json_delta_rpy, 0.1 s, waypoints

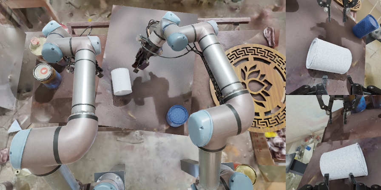R 601 133 184, -48 56 -67, 84 9 -53, 40. L 584 315 184, -41 -54 -73, -84 -9 53, 40. Camera 214 160 1171, 24 -6 -97, -7 -100 4

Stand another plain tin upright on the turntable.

{"right": {"position": {"x": -8.3, "y": -2.5, "z": -20.0}, "rotation": {"roll": 0.2, "pitch": 0.3, "yaw": -0.3}}, "left": {"position": {"x": -5.8, "y": -9.1, "z": -21.3}, "rotation": {"roll": 0.0, "pitch": -0.1, "yaw": 0.3}}}
